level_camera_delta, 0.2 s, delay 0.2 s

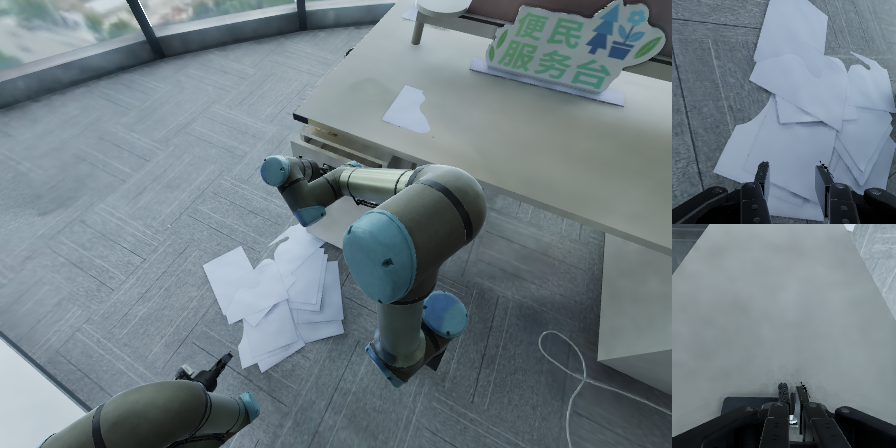R -47 759 676, 34 70 62, -88 1 47, 9. L -396 1130 123, 14 79 59, 62 -54 57, 40. Camera 1365, 0 85 52, 100 0 0

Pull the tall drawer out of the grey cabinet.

R487500475500500500491 L500500500500500500499
